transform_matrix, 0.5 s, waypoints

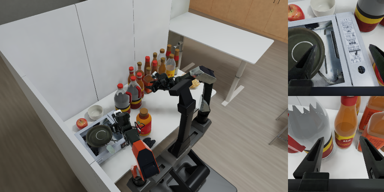R 363 -113 193, 90 16 -39, 18 -98 0, 56. L 265 261 186, 82 -22 -53, -26 -97 1, 86. Camera -372 650 1154, 50 -49 -71, -70 -72 0
right matrix: 0.389 0.176 0.904 0.363 0.066 -0.984 0.163 -0.113 0.919 -0.003 -0.395 0.193; gripper: 0.056
left matrix: 0.517 -0.256 0.817 0.265 -0.129 -0.967 -0.221 0.261 0.846 0.009 -0.533 0.186; gripper: 0.086

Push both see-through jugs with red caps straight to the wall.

right matrix: 0.347 0.150 0.926 0.325 0.045 -0.989 0.143 -0.040 0.937 -0.008 -0.350 0.075; gripper: 0.057
left matrix: 0.459 -0.407 0.790 0.342 -0.203 -0.913 -0.353 0.150 0.865 0.002 -0.502 0.132; gripper: 0.076
